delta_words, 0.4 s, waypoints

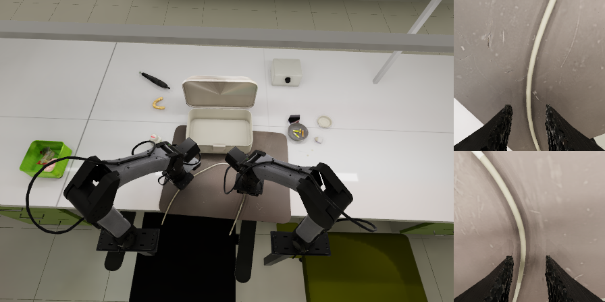R 100 937 327, 1 100 -1, 98 -1 -19, 33. L -158 930 356, 1 100 1, 80 0 -60, 34. Camera 971, 2 88 47, 100 -2 0

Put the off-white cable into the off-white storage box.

R left 5 down 15 away 4 ccw 1 open 1 L left 4 down 25 near 5 tipnear 1 ccw 1 tipleft 1
